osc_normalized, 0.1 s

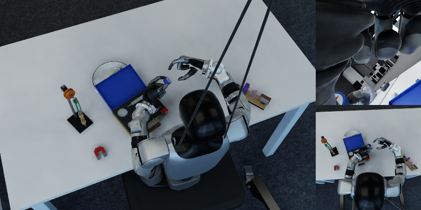R 319 -44 203, -50 86 -7, 75 47 46, 45, tips -38 66 132, -36 125 131, -32 75 77, -47 78 73, -57 80 60. L 302 0 191, 2 -73 69, 93 -23 -27, 29, tips 13 76 132, 11 118 130, 14 82 77, 29 84 75, 42 84 66. Camera -418 243 1305, 49 -14 -86, -28 -96 0

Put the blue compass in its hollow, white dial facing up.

[0.000, 0.000, 0.000, 0.000, 0.000, 0.000, -0.17, 0.000, 0.000, 0.000, 0.000, 0.000, 0.000, 0.000, 0.000, 0.000, 0.000, 0.000, 0.000, 0.000, 0.000, 0.000, 0.000, 0.000, 0.000, 0.000, 0.000, 0.000, 1.00, 0.000, 0.000, 0.000, 0.000, 0.000, 0.000, 0.000, 0.000, 0.000, 0.000, 0.000, 0.000, 0.000, 0.000, 0.000]
